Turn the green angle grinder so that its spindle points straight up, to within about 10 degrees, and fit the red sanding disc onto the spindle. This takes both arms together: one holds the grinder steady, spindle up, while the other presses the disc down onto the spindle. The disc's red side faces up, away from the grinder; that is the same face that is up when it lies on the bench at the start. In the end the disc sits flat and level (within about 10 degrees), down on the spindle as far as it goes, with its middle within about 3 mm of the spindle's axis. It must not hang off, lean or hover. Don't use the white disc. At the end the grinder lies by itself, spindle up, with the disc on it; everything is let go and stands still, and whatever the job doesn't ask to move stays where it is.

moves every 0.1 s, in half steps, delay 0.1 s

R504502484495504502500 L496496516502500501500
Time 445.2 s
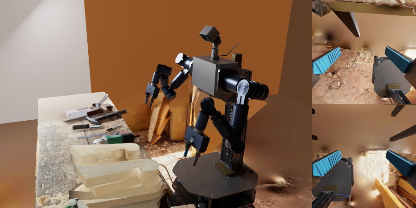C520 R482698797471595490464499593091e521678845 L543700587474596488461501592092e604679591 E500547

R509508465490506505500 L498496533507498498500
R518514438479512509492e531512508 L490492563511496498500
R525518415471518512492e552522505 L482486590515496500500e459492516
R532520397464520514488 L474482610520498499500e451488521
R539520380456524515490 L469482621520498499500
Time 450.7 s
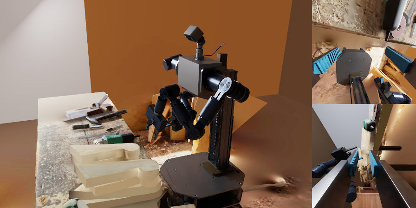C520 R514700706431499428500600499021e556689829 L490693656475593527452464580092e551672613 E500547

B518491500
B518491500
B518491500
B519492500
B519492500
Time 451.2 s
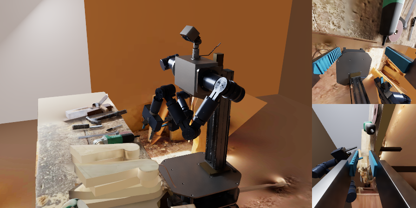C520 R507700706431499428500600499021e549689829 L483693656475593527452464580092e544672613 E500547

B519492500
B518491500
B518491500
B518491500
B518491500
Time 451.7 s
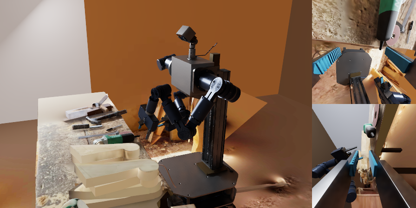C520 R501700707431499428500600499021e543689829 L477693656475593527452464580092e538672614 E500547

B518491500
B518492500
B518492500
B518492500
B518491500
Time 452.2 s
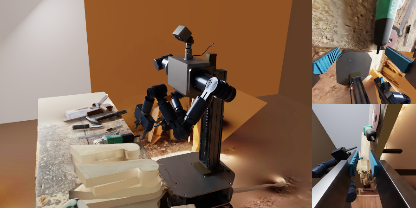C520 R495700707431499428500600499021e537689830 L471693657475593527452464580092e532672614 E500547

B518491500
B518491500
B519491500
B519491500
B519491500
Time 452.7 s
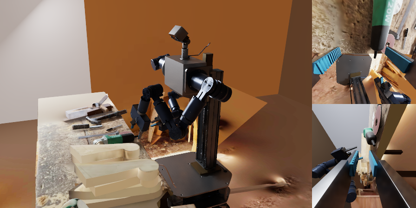C520 R489700707431499428500600499021e531689830 L465693657475593527452464580092e526672614 E500547

B518492500
B518492500
B518492500
B518491500
B518491500
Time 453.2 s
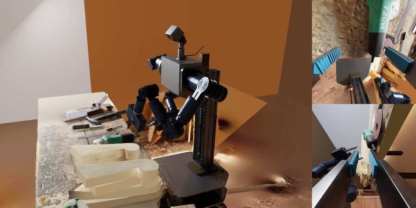C520 R483700707431499428500600499021e525689830 L459693657475593527452464580092e520672615 E500547

B518491500
B518491500
B518492500
B518492500
B518492500
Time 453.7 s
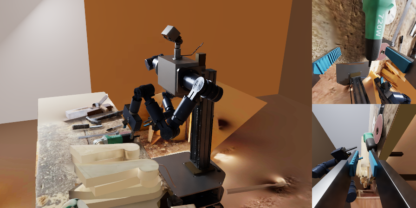C520 R477700708431499428500600499021e519689831 L453693658475593527452464580092e514672615 E500547

B518491500
B518491500
B518491500
B519491500
B519491500
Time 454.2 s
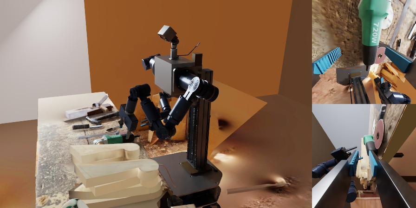C520 R472700708431499428500600499021e514689831 L448693658475593527452464580092e508672615 E500547

B519491500
B518491500
B518492500
B518492500
B518492500
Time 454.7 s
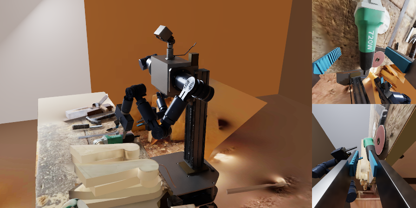C520 R465700708431499428500600499021e508689831 L442693658475593527452464580092e502672616 E500547

B518491500
B518491500
B514493500
B509495500
B505497500
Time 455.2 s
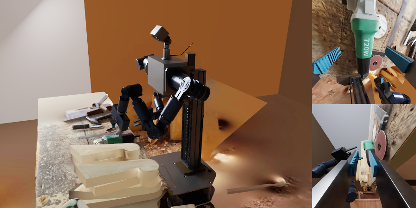C520 R460700709431499428500600499021e502689831 L436693659475593527452464580092e497672616 E500547

hold
hold
hold
R500502500 L497508503
R501504498 L494516504500502500500
R499508497 L490532509498504499500
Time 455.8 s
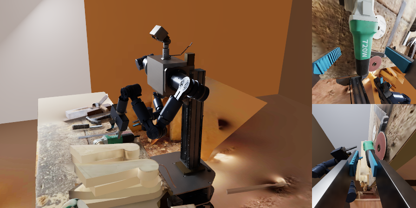C520 R459701709431499428499600500021e501689831 L435694659475593528452463580092e496672616 E500547

R498512499 L487544512498506499500
R499514497 L488548515
R499518497 L488548515
R499518497 L491542512501500498492
R499518497501502498500 L492536510501500498492
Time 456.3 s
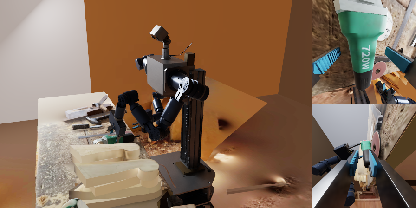C520 R459705708431500428499600500021e500690830 L431706663476593528454464581089e499675617 E500547

R500518496 L495522507
R500518496 L499512504
R499518497 L499506504500500500482
R499518497 L499504502500500500482
R499516497 L499502502500500500482
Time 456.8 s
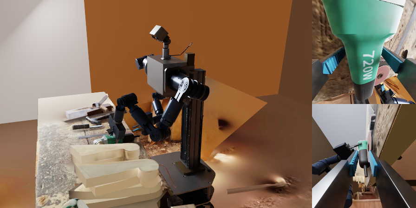C520 R459711707430500428500600500021e499690827 L431711664477593528454464581074e500676617 E500547

R499512497 L500500500500500500482
R499508497 L502496501500500500482
R500506500 L506492502
L516488502
L526484504500498500490
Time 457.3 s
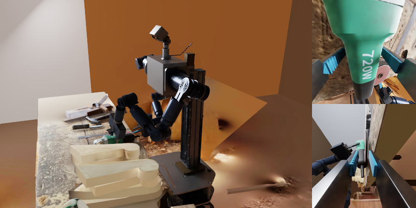C520 R459713707430500428500600500021e498690826 L432710664477593527454465581072e501677618 E500547

L539490509500494500484
L547494512499492502484
L549500511500492500484
L549504511502492501490
L538510508
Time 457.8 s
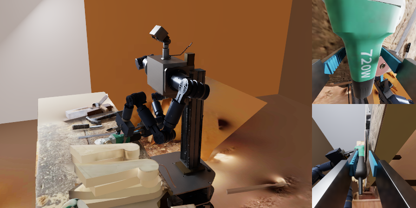C520 R459713707430500428500600500021e498690826 L444709666475593525448465578071e506681619 E500547

L526514506500498500490e527522524
L514510501e519516527
L511508504
L507506503501500498514
L506506502501500498505
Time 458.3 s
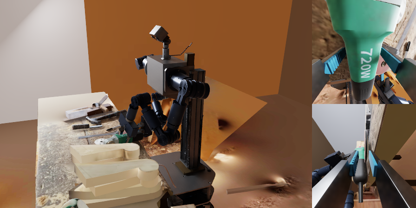C520 R459713707430500428500600500021e498690826 L447710667472593526447463577075e512685623 E500547

L502500501502500501507
L503496499503500503508e514508514
L503492497515502510507e544522502
L506488496527502519500
L507490492534502524500
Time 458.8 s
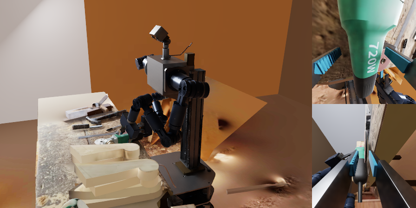C520 R458713707430500429500600500021e498690826 L448709667466587536452451573091e521689623 E500547

L507492492537502525500
L509496493528500517500
L507498494517500511500
L503498497509500505500
hold
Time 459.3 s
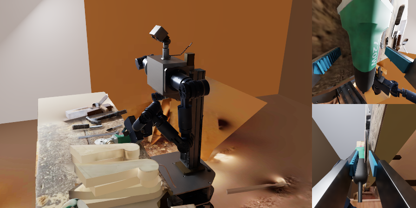C520 R458713707430500428500600500021e498690826 L450707665455571554462430560091e539693618 E500547

hold
hold
R497500497 L491502505500502500500
R494498493 L483506511
R490498487 L479506511500502500495
R485500483 L479504511500502500495
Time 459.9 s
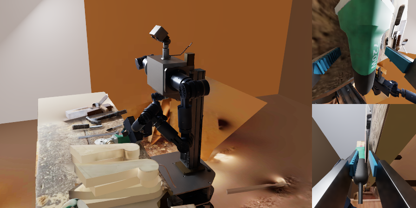C520 R458713706430500428500600500021e497691825 L448708666455571554462430560090e539693618 E500547

R483498483 L490502505500500500488
R483498483 L498504499500500500489
R488500487 L501502498500500500478
R493500491 L501500498499500502479
R495502496500500500489 L500500500500500500467
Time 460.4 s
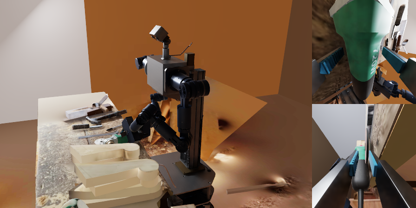C520 R455713701431500428500600500021e495691822 L446709667455571555463430560079e537693618 E500547

R498504499500500500489 L500500500500500500467
R500504500500500500487 L500496500500500500460
R500504500500500500489 L500494500500500500460
L499486502500500500460
L499478504
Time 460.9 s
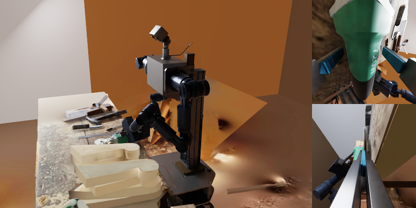C520 R454714701431500428500600500000e495691821 L446709667456571554462430561079e536693618 E500547

R500496500 L496470505
R500492500 L494466504
R499486504 L495472502
R497478507 L497480503
R496476511 L499490502
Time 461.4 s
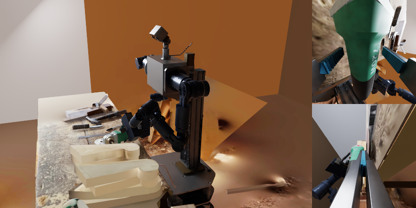C520 R454711701431500428500600499000e495691822 L445702668456572554461431561079e531692618 E500547

R495472513 L499496502
R496480511
R496488509
R498494506
hold
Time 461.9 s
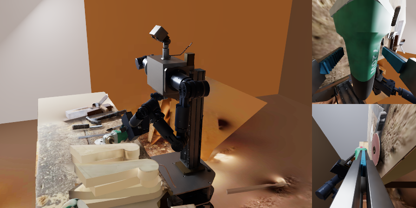C520 R453705704431500428500600499000e496691826 L445702668456572554462430561079e531692618 E500547

hold
hold
R503504497501502498514
R508510497501504498508
R510518495503508497508
R510522495504510495509
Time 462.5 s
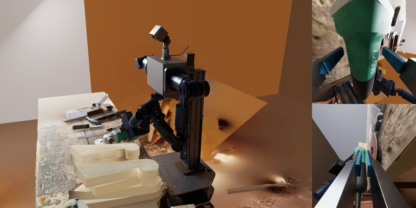C520 R454708704428502430502600501015e497691824 L445702668456572554462430561079e531692618 E500547

R509520495503508497505
R508520497503506499500
R505514498
R503508499501502498500
R501504498
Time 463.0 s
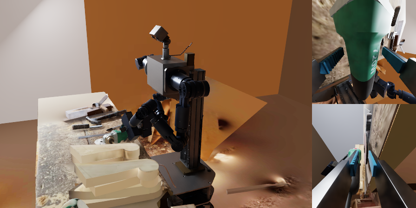C520 R455713703425505434504600503020e501690819 L445702668456572554462430561079e531692618 E500547

hold
hold
hold
R501502498
R500502496
R495502491
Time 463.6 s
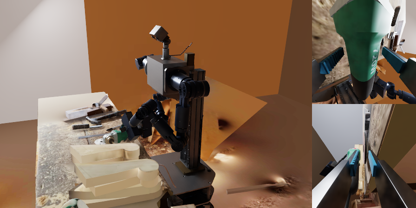C520 R455713703425505435504600503020e501690818 L445701668456571554462430561079e531692618 E500547

R491504486
R485502483
R482498485
R487500489
R492500493
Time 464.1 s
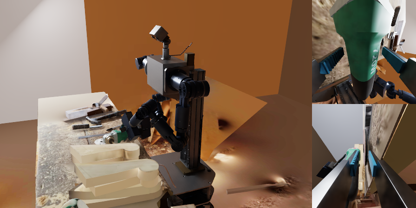C520 R453713699425505434504600503020e499690815 L445701668456571554462430561079e531692618 E500547

R495500496500500500490
R499502497500500500490
R500502500500500500487
R500500500500500500489
hold
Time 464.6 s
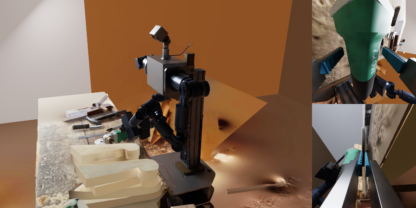C520 R452714698425505434504600503005e498690814 L445701668456571554462430561079e531692618 E500547

hold
R500496500
R500494500
R499486504499500502496
R496478509497500503496
R495476513497500503496
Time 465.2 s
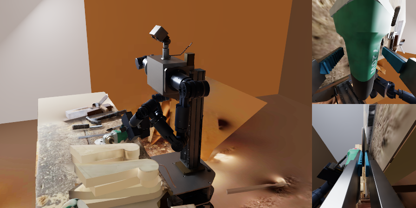C520 R451711699425504434504600502005e498690815 L445701668456571554462430561079e531692618 E500547

R494474515496500505496
R497478512
R496486509499500504496
R498494506
hold
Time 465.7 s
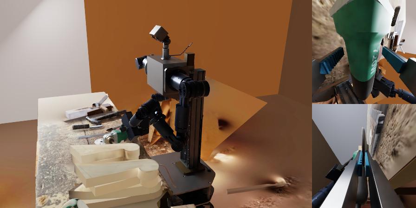C520 R450707702424500435500600500005e497691819 L445701668456571554462430561079e530691618 E500547

hold
hold
R499496504 L500496500496508499490
R498492510 L499492502494516498490
R495484519 L499486504487530495490
R491478529 L499484504480542492490
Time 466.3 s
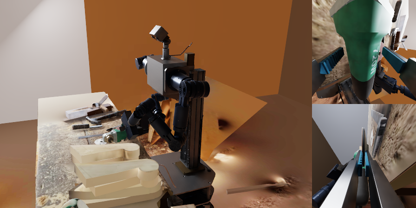C520 R450705704424500434500600499005e497691822 L446700669463574556467433567079e524688616 E500547

R485472537501498498496 L495476507473552492490
R479466541 L494472509467558491490
R472464543500496500496 L491472507463558496490
R467462541502494501496 L486474507461558500490
R460462536503494499496 L478478506459556505490
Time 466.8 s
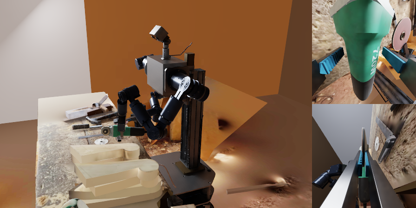C520 R443694714427500432500600500005e494690835 L444695671497592538511462592079e493665613 E500547

R456462530501494498496 L470480505458554509490
R451464521502492501496 L452486502458554514490
R448464516502492501496 L437488501460554521490
R443468508501492498496 L422492497464548525490e468454558
R441472503501492498496 L408496494467546524490e479470558
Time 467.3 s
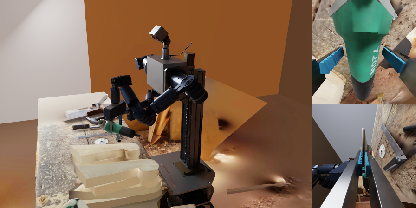C520 R429685720432502427501600502005e487689845 L430692671492600502561503580079e477645623 E500547

R439476495503492499496e447502505 L402502493472540523490
R438480488502492501496e441504498 L399504490477536525490
R435484485500492500496 L397504488481534527490e498498523
R435488481502494501496 L396506487482532525490e503512525
R436492477501494498496 L397512488485530526490
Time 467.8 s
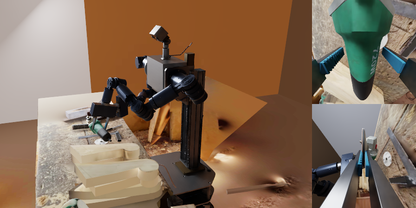C520 R414680718437503423500600504005e475689845 L404693669470595488580532551079e474641631 E500547

R437494475501494498496 L398510486487530527490
R437496473502494501496 L398514481489530528490
R436498471500494500496 L398516481490530531490e515538495
R437500469 L405522480492530531490e522552494
R440500468502496501496 L413530481496530531490
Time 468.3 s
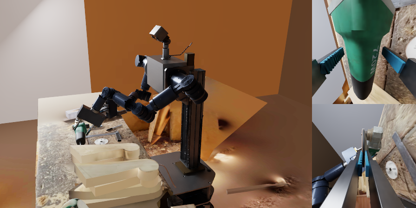C520 R395680710441505420500600506005e458688839 L374698666439579494577561518078e476646630 E500547

R440500468 L431534479497524525490
R438502467500496500496 L449534482497518518490
R440502466 L470530488499510508490e515532517
R440502468 L488524493e514532529
R443502469 L497520501
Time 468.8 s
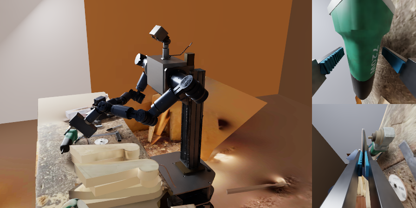C520 R379681702443506418501600507005e447686831 L362705661429570502570571506078e479653629 E500547

R445504470499498502496 L498514499
R455504474 L499510497
R466502478 L500508500e508516512
R476502484 L500506500e509516514
R485500490 L500506500
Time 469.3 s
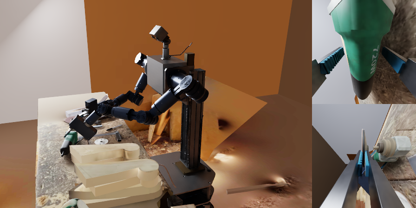C520 R366683695444505418500600506005e445686819 L361709662429570502570571506078e481655632 E500547

R493500495
hold
hold
hold
R501506503e504502501
R504512506e519510495
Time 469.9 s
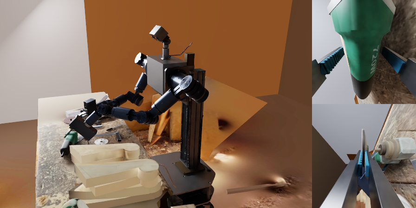C520 R365683694444505417500600506005e446686817 L361709662429570502570571506078e481656633 E500547

R505516504
R505518504
R504516501
R503514499
R502512501
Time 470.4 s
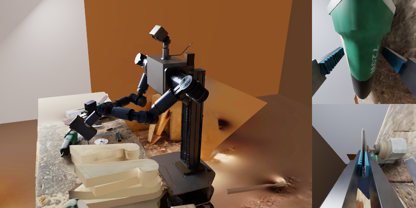C520 R366687695444505418500600506005e454689813 L361709661429570502570571506078e481656633 E500547

R502514501
R501514498
R500514500501500498496e498500499
R500512500e490498509
R497508501
